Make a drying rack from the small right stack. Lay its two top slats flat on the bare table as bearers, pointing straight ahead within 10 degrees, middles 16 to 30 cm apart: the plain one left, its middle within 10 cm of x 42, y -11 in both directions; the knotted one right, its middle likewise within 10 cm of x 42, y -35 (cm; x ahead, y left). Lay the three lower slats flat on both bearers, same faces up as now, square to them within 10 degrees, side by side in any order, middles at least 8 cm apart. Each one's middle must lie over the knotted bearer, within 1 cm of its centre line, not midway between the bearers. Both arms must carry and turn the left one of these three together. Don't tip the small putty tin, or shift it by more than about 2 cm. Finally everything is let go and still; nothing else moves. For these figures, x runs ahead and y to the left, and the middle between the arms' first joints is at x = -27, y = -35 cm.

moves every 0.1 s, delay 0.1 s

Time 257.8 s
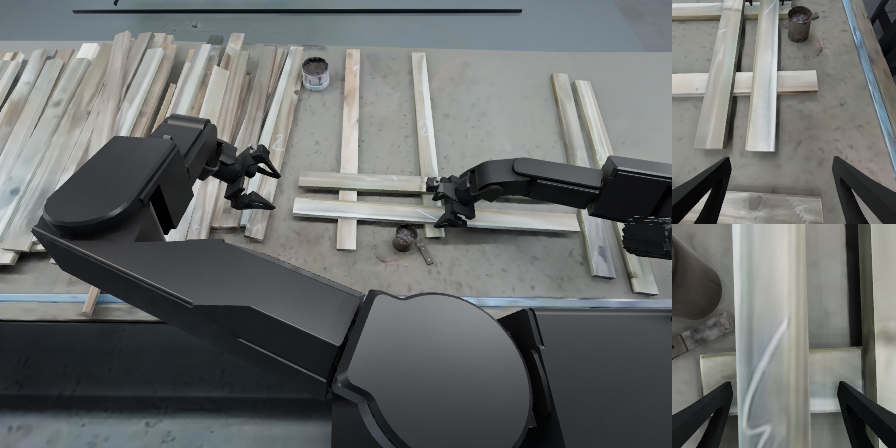C563 R563682352458591503509501600080e653612327 L465649347571571496494501400080e437570291

R491497497500499501460
R491497497500499501460
R490497495500498501460
R491497497500499501460
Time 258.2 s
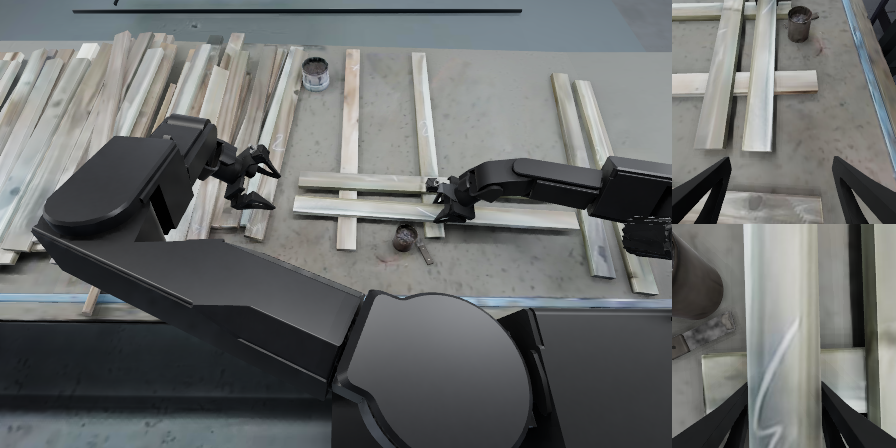C563 R563682351458591503509501600049e653613327 L465649347571571496494501400080e437570291

R491497497500499501460
R494497499500499501460
R498498501
R500499502
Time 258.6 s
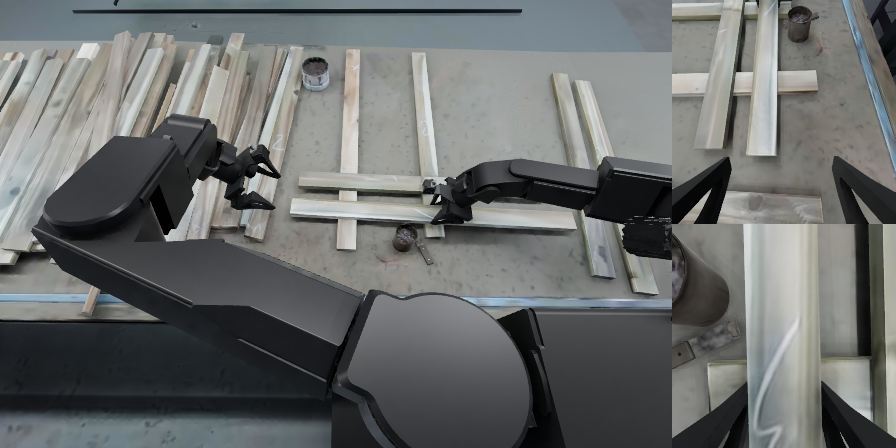C563 R561682350458591502508501600049e652613327 L465649347571571496494501400080e437570291

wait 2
R502498500
R504496500
R507498501
R509500501
R507500500
R508500500
R508499501
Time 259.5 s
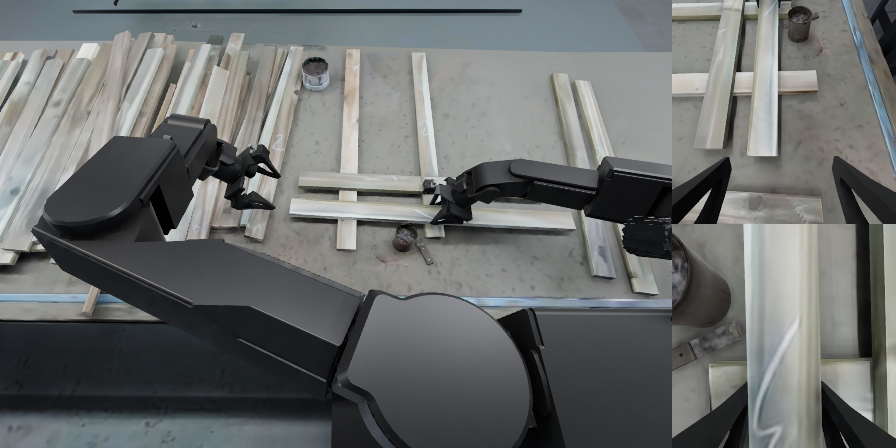C563 R561682350457590502507501600049e652613327 L465649347571571496494501400080e437570291

R508499501
R508500501
R508500501
R507500501
R503499500
hold
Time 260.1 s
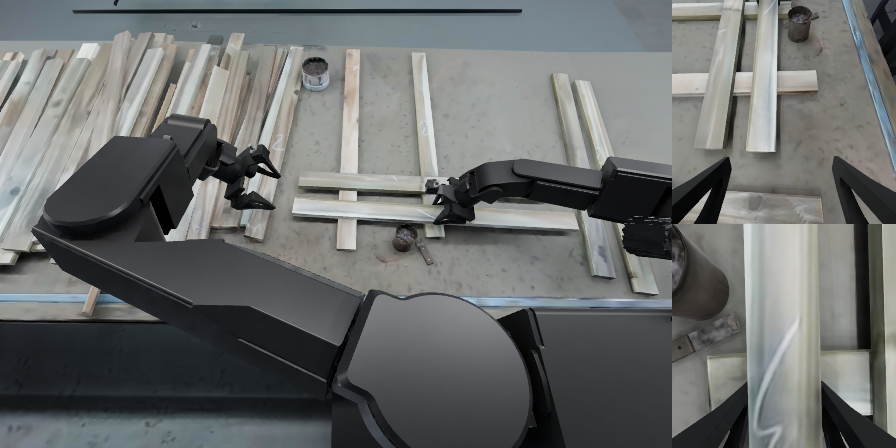C563 R563682350457590502508501600049e653613327 L465649347571571496494501400080e437570291

hold
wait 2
R502496501
R503492501
R504493502
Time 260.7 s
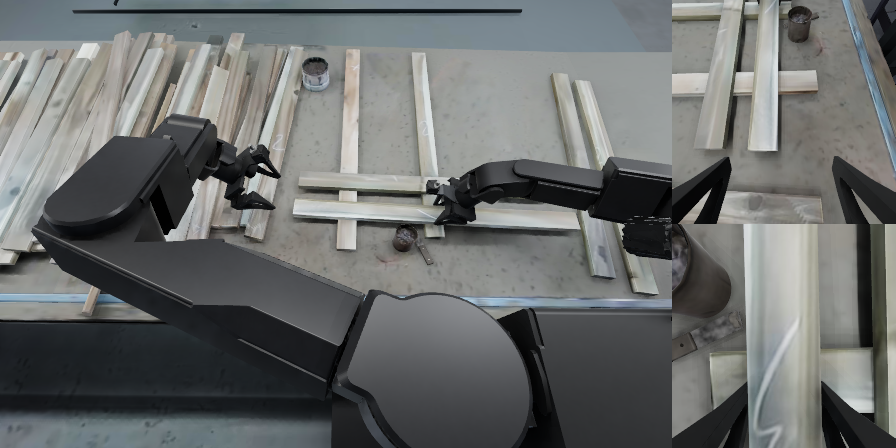C563 R563682350458591502508501600049e653613327 L465649347571571496494501400080e437570291

R504494503
R502498504
R501501504
R499502504
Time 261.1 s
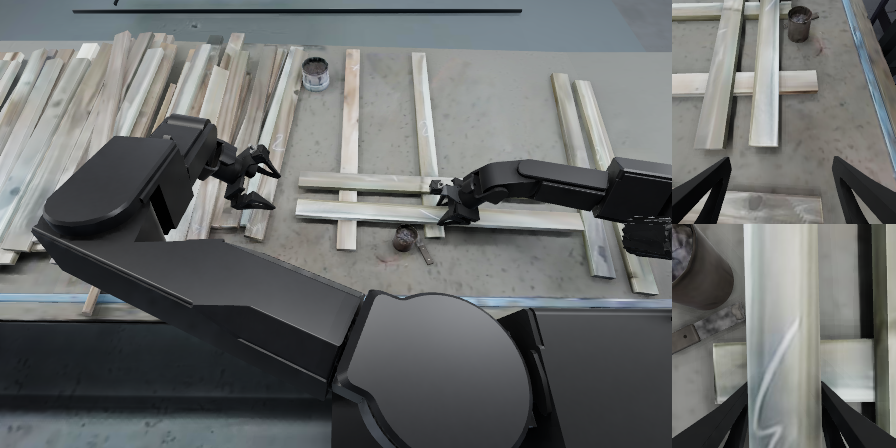C563 R565681349458591502508502600049e655612326 L465649347571571496494501400080e437570291

R500503504
R500502503
R500502503
R500502503
R500502503
R499501502
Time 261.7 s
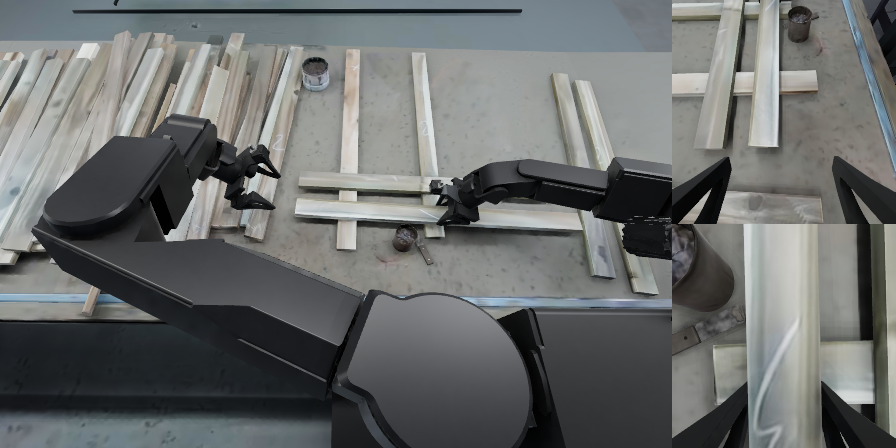C563 R565681349457590502508502600049e655612326 L465649347571571496494501400080e437570291

hold
hold
hold
R499500500500500500533
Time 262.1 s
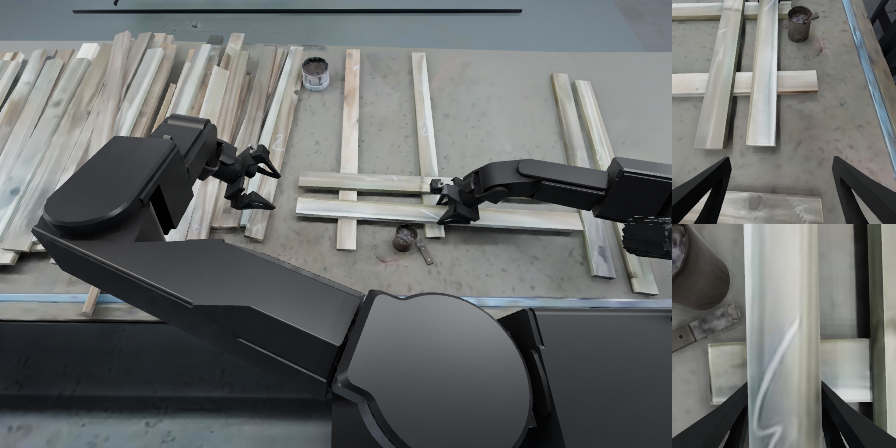C563 R565682350457590502508501600049e655612326 L465649347571571496494501400080e437570291

R499500500501500500533
R499500499500499500529
R499500498500499500509
hold
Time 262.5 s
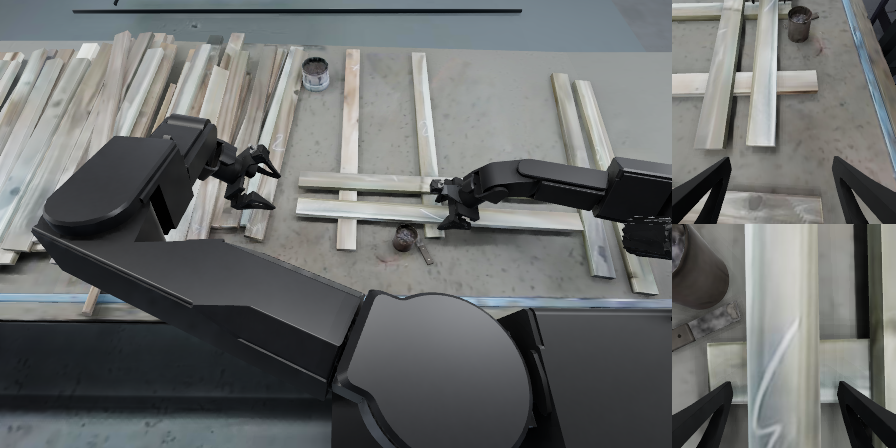C563 R565682350457590502507501600080e655612326 L465649347571571496494501400080e437570291

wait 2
R500490500
R500478500
R504463501500501501500
R509455504
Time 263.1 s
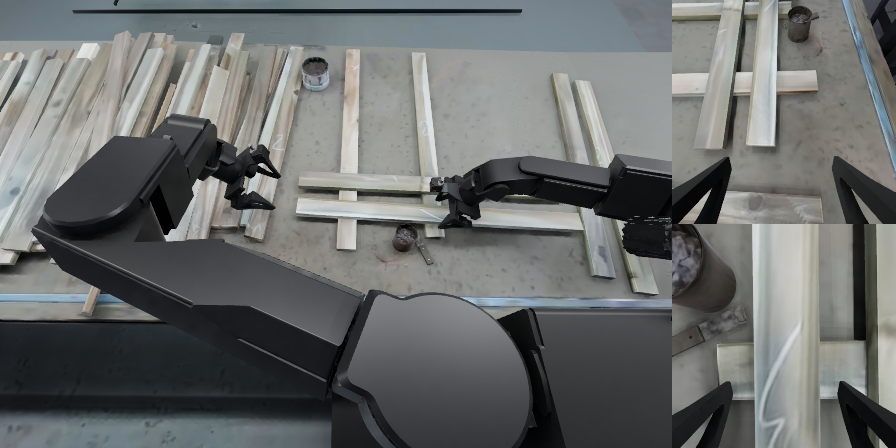C563 R564677349458591501507502600080e656610326 L465649347571571496494501400080e437570291

R528470508502508500500
R539487511502515500500
R537497504500512500500e532503479
R535502500498511500500e529506478
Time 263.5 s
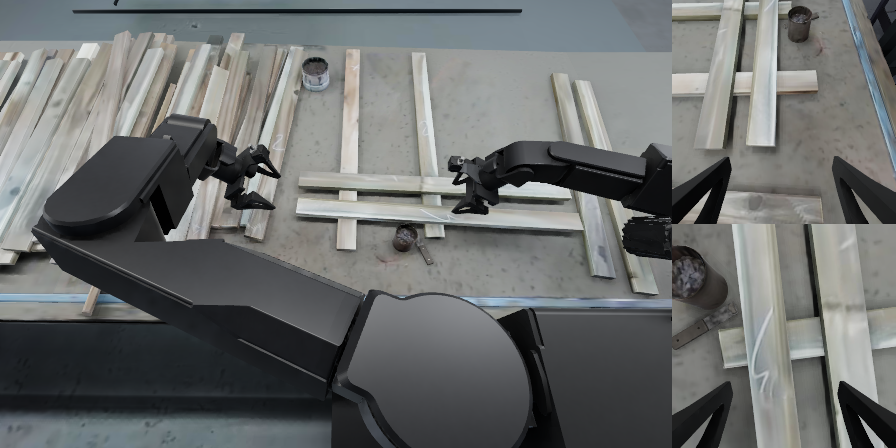C563 R573666354458590509519499598080e665605324 L465649347571571496494501400080e437570291

R535502502499512501500
R541501505500513499500
R544502506499514499500
R540501504499513500500
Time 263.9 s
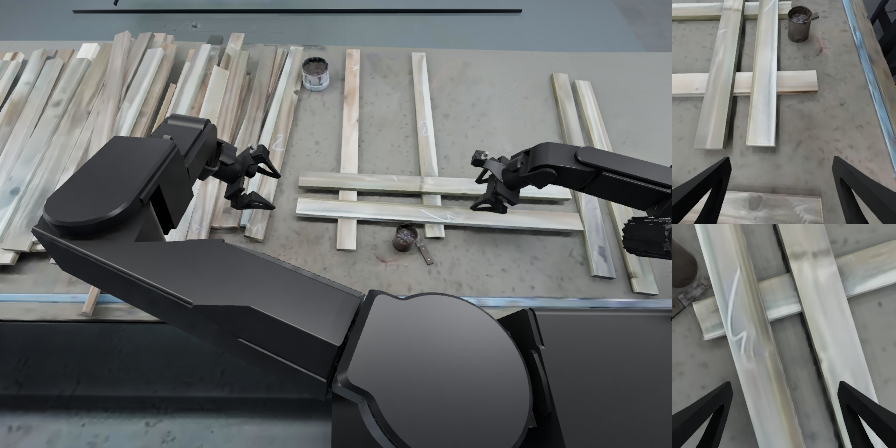C563 R586666356460590516536500593080e674606316 L465649347571571496494501400080e437570291

R539502503499513500500
R540501503499513500500
R541501504499513500500
R540502504500513500500e521501475
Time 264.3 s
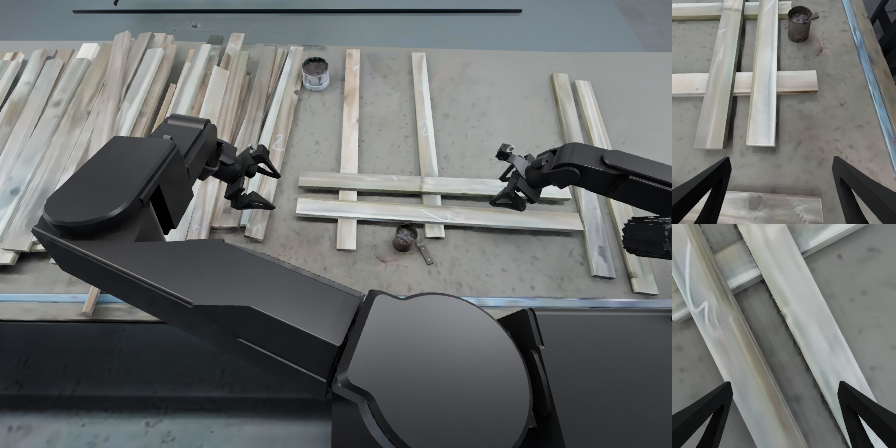C563 R600667359463590522552500586080e683604309 L465649347571571496494501400080e437570291

R541502504500514500500e520501475
R541502503499514500500
R541500504500513499500
R542500505500513499500
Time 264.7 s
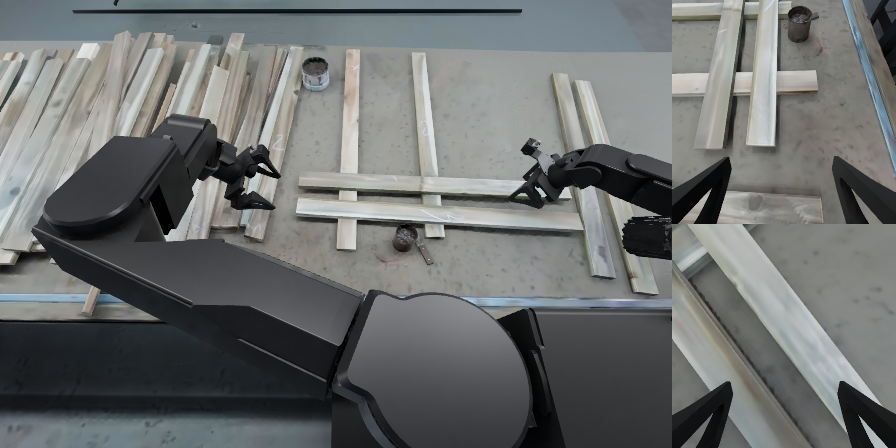C563 R614667362467590529566500575080e689604301 L465649347571571496494501400080e437570291

R542503503499513500500
R543503504499514499500
R545503505499515498500
R545503506499515499500
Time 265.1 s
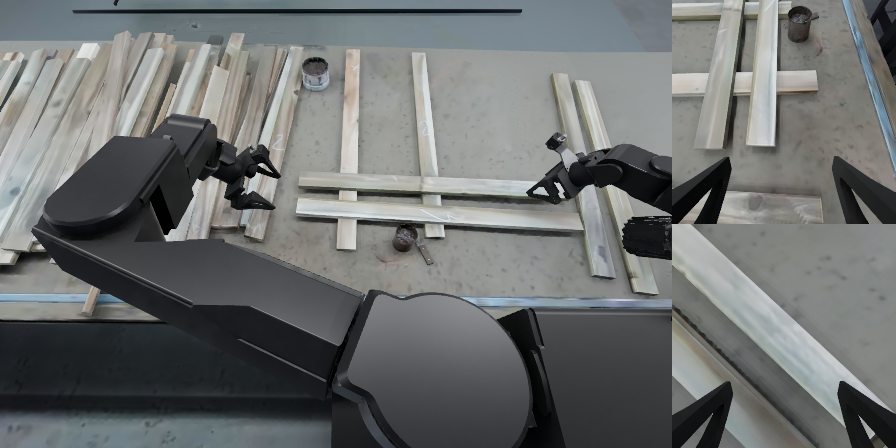C563 R627666364472590534578501563080e694601295 L465649347571571496494501400080e437570291

R545503505499514499500e511498481
R547503506499515499500e510499481
R548503506499516499500
R547502505499515499500
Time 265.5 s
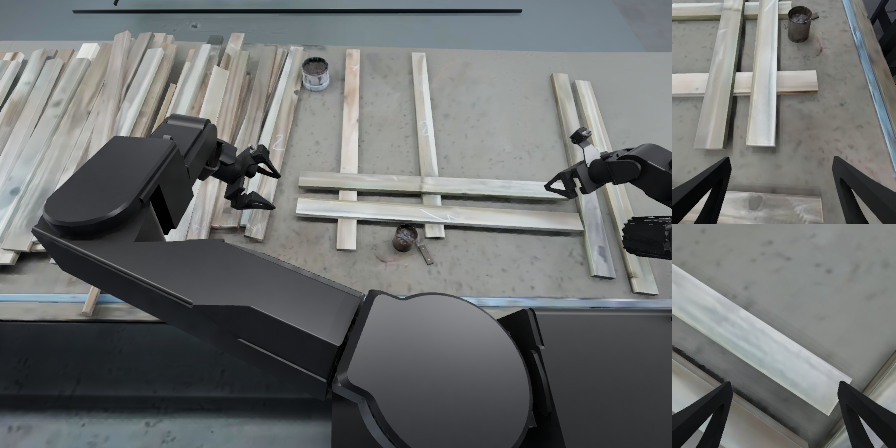C563 R640667367478590538588502548080e697601290 L465649347571571496494501400080e437570291

R548502505499515498496
R548503505499515498500
R546503504499514499500
R548503504499515499500
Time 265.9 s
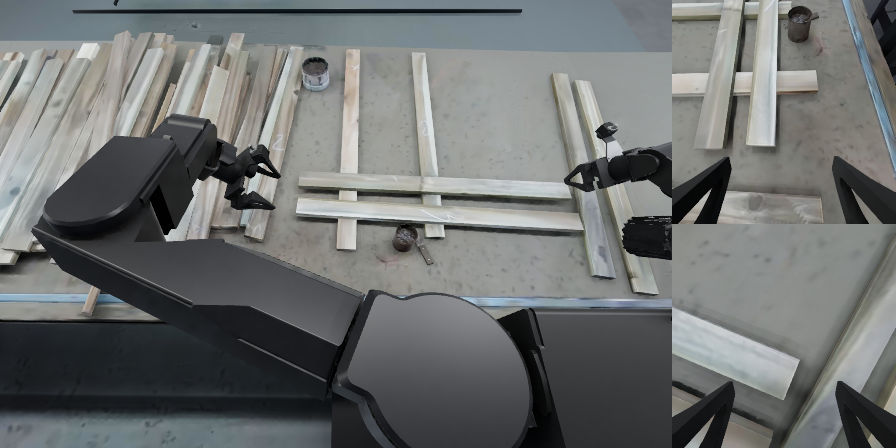C563 R654667370485590541595502531077e699599287 L465649347571571496494501400080e437570291

R550502504499516498500
R548502504499515498500
R547502504499515499500
R549502503499515499500e503502491
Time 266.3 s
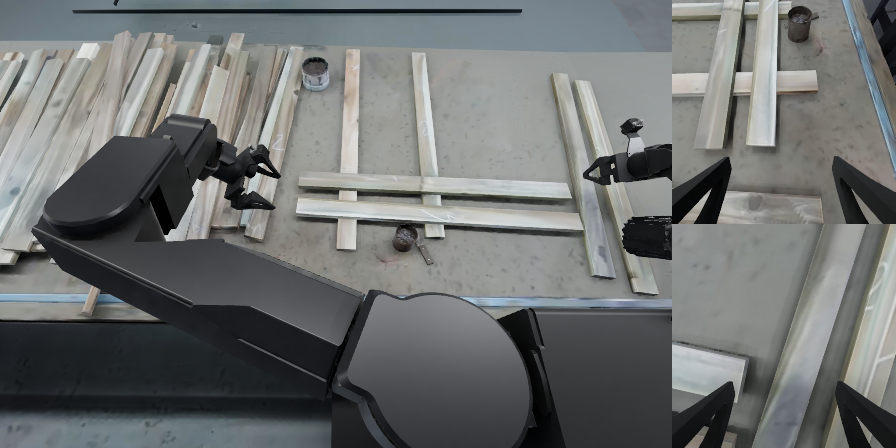C563 R668667373493590543599502513077e700598285 L465649347571571496494501400080e437570291

R549501503500515498500e503502491
R545506502500514499500
R537508502499512499500
R532510500498510499500
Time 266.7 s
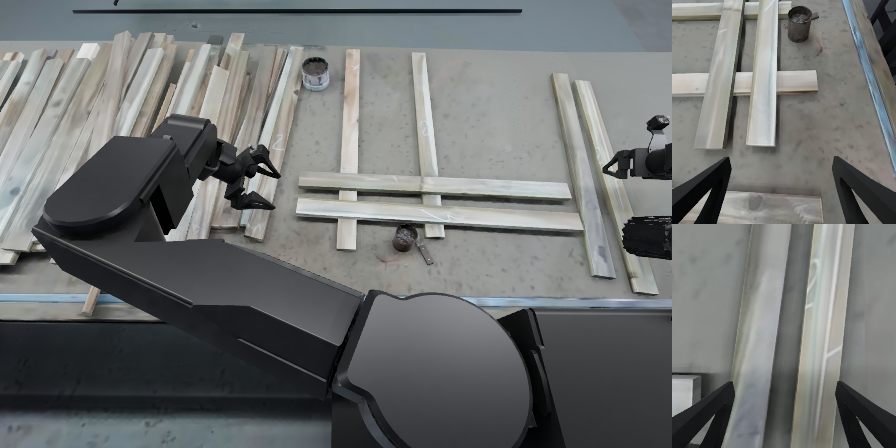C563 R683668375501590544600501496077e701599283 L465649347571571496494501400080e437570291

R523509500499508500500
R512511500500505500500
R503513499
R498516498
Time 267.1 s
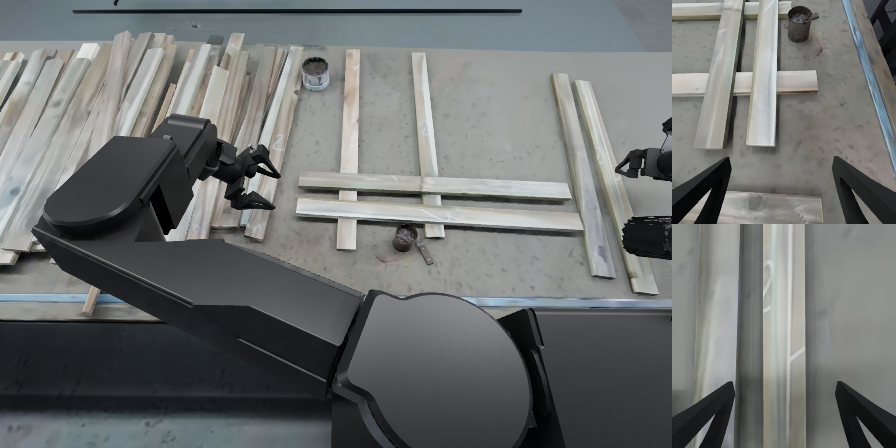C563 R692670376506590544599500487077e701599283 L465649347571571496494501400080e437570291

R498514498
R500514497
R500514497
R499514498
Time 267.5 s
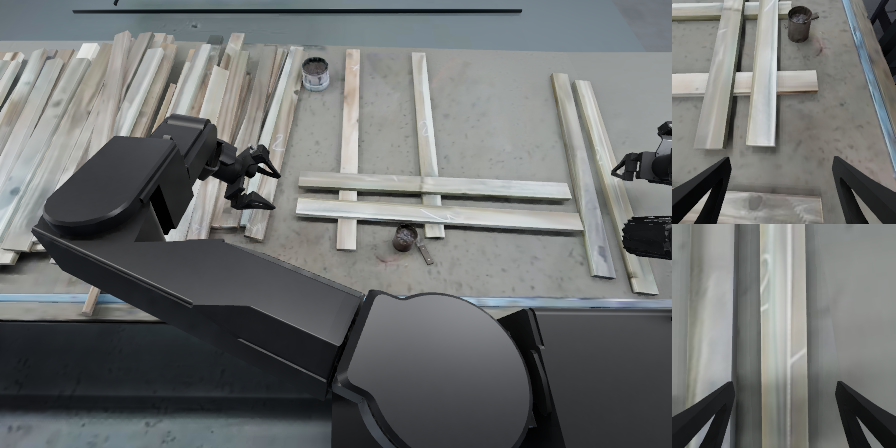C563 R692673376506590544599501486077e700601284 L465649347571571496494501400080e437570291

R498511498
R498509497
R499507497
R499506497
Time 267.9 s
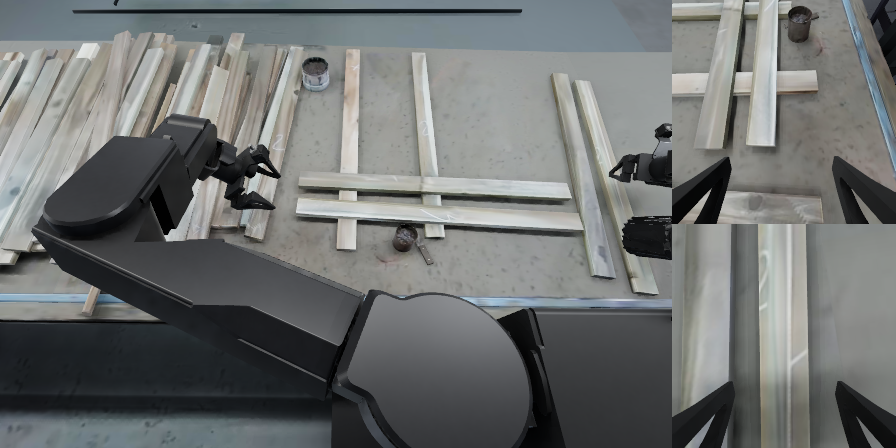C563 R692675376506590544599501486077e700602284 L465649347571571496494501400080e437570291

R499506498
R499506498
R498505498
R498503498
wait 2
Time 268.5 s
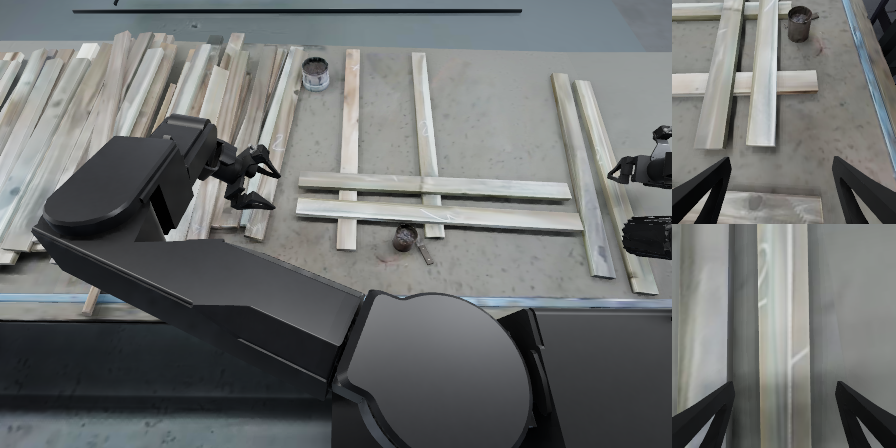C563 R692676376505590543599501485077e699602284 L465649347571571496494501400080e437570291

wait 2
R499508500
R499513500
R499514499
R501511499
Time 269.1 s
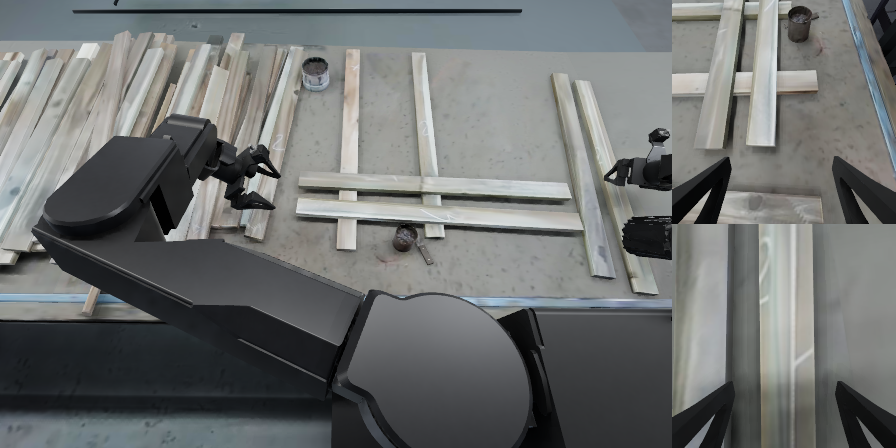C563 R691679376505590543599501486077e699603285 L465649347571571496494501400080e437570291

R504508500
R504509500
R502507500
R501506500
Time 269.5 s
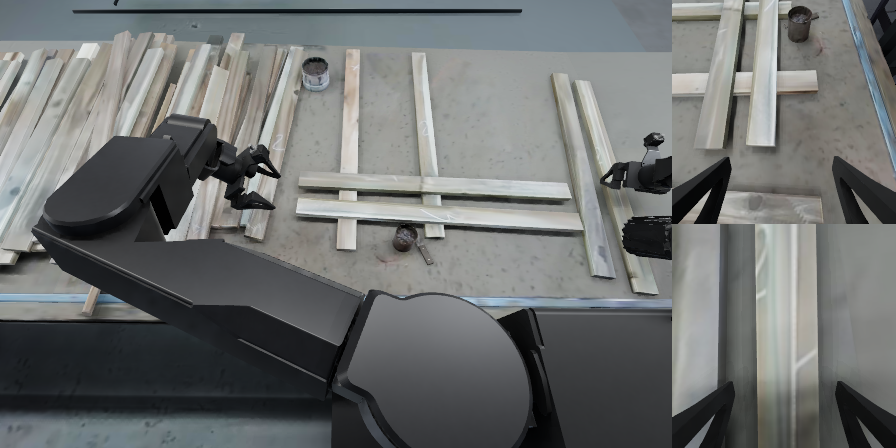C563 R691682376505590543599502486077e698605286 L465649347571571496494501400080e437570291

R502507500
R502509500
R502508499
R502504500
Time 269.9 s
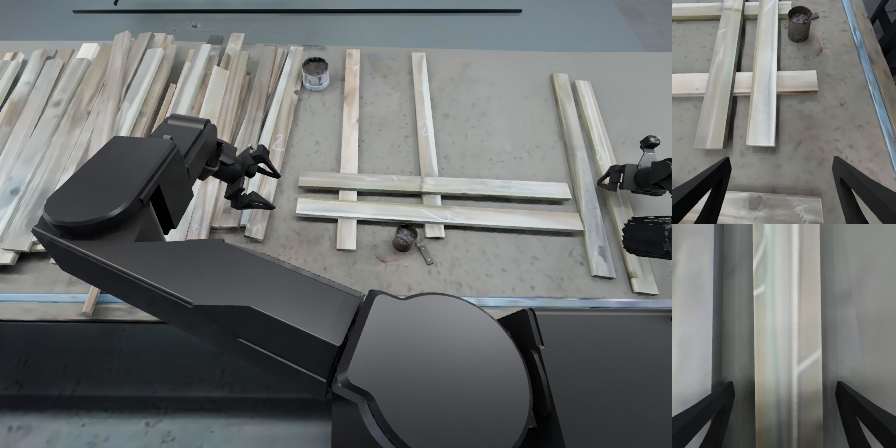C563 R691685376505590543599502486077e697606286 L465649347571571496494501400080e437570291

R503501500
R503500500500499500460
R502500501500499500460
R504500500500501499460
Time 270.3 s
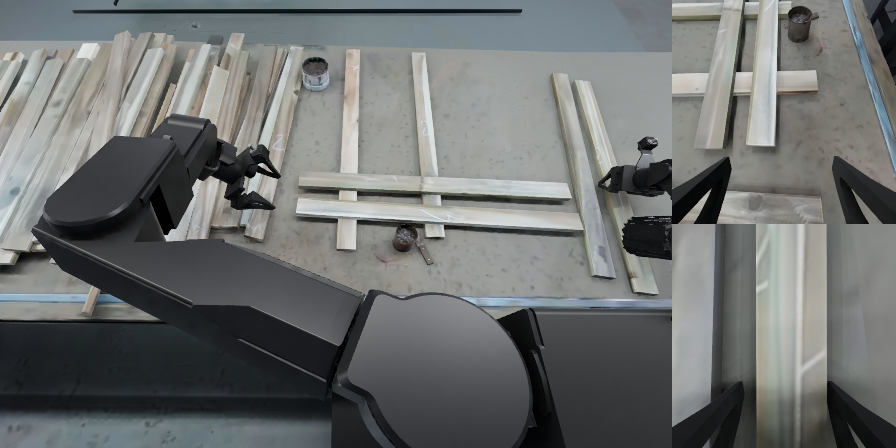C563 R690685375504590543599502487055e697606286 L465649347571571496494501400080e437570291

R502500500500500499460
R501500501500500500460
R501500501500500500460
hold
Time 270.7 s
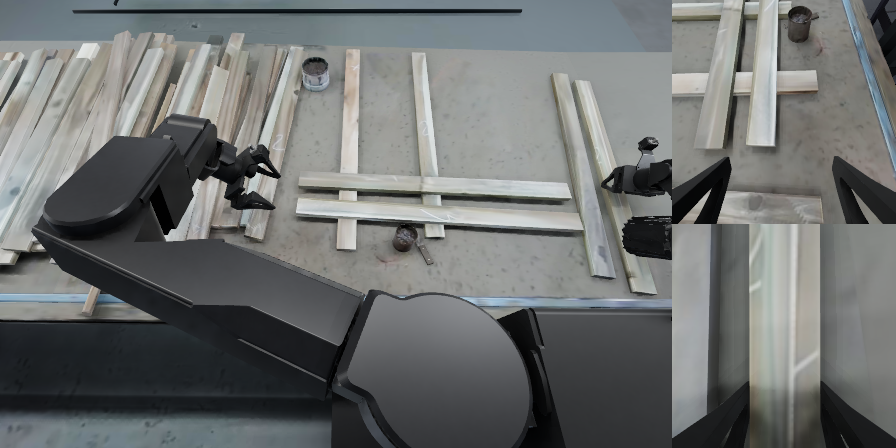C563 R691685375504590543599502487049e697606286 L465649347571571496494501400080e437570291

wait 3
R501486501
R501472501
R496457501501498500490
R494442505503496500490
R484451511505491499490
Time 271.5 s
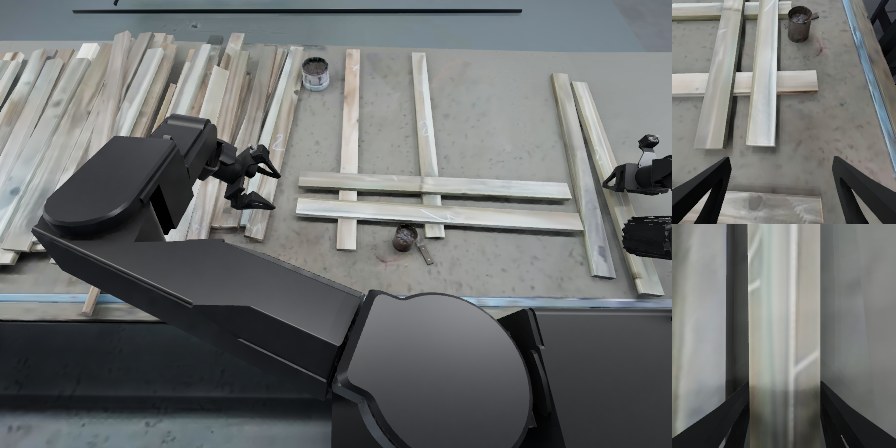C563 R688682373504592538599501487049e698605286 L465649347571571496494501400080e437570291

R472467514505485500490
R473483509503487501490
R474488508502489500490
R467489511502486500490
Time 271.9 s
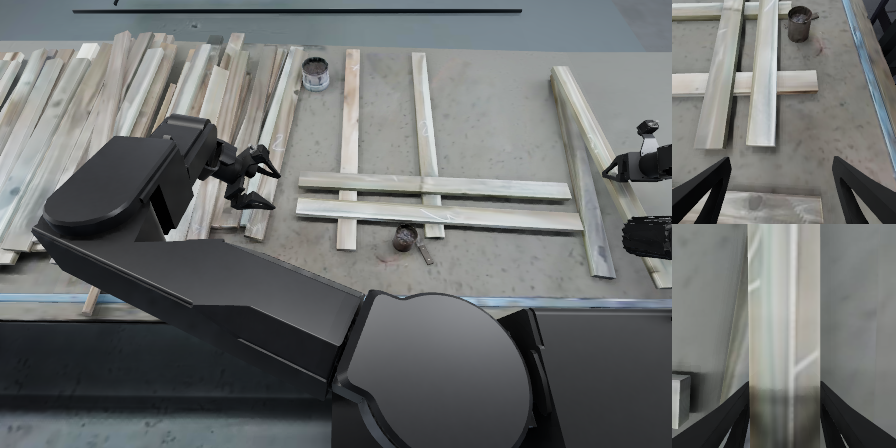C563 R681672375498592540600501501049e699600285 L465649347571571496494501400080e437570291

R463487513503486502490e494507508
R459488514504486502490e493509509
R460489512504486502490
R467490510502488502490
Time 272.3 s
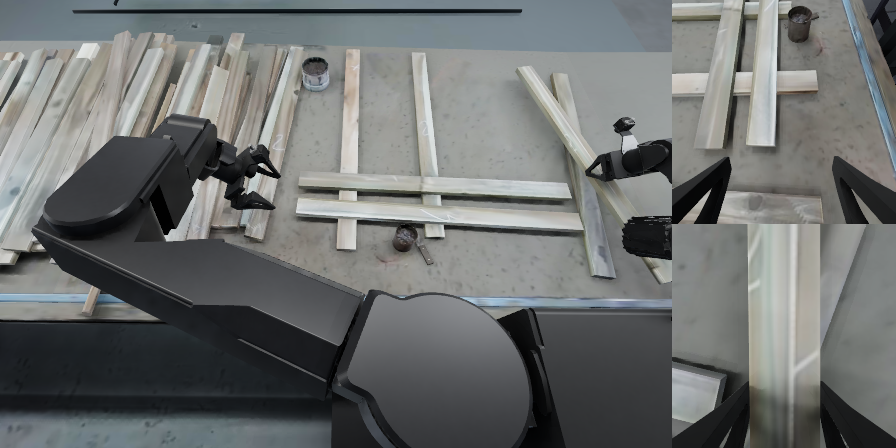C563 R669672378492592539598500521049e697603289 L465649347571571496494501400080e437570291

R464487511502487502490
R462486514503485501490
R468488513503488501490
R467490512503488502490
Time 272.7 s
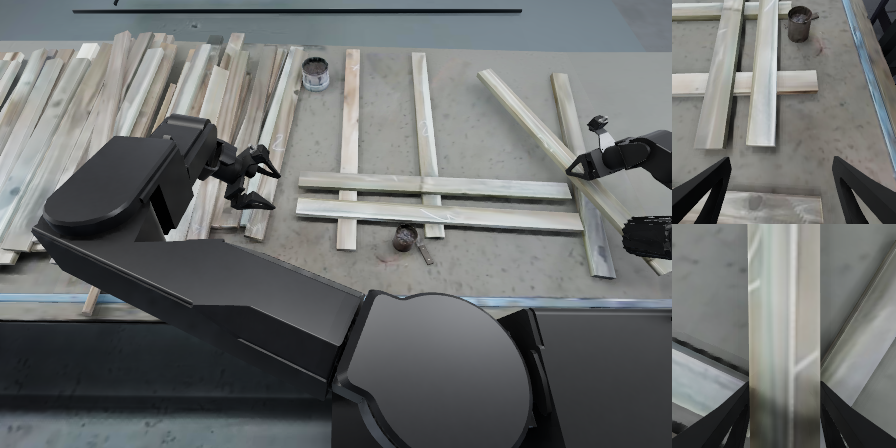C563 R655672380483592536592501539049e694605294 L465649347571571496494501400080e437570291

R467490511502486501490
R472489512502489501490
R468488514503489501490
R466489513503487501490
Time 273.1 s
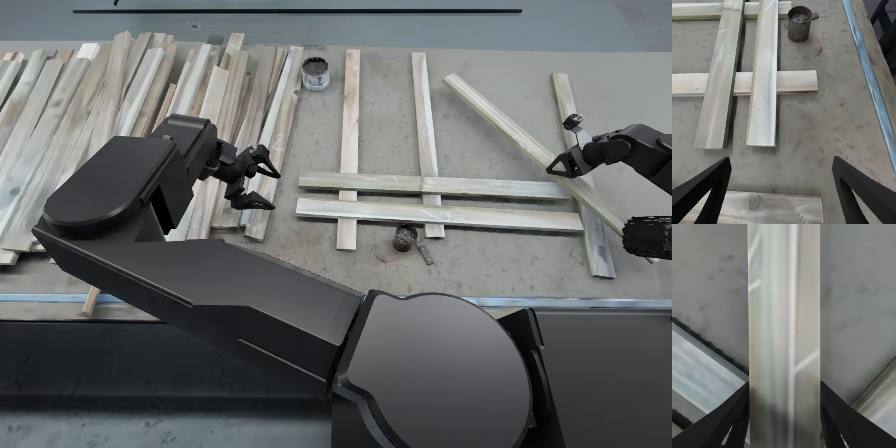C563 R643672382476591533583502555049e689606300 L465649347571571496494501400080e437570291

R469490511502488501490e486505515
R468489512502488501490e484505516
R466488514502487503490
R471488514503489502490
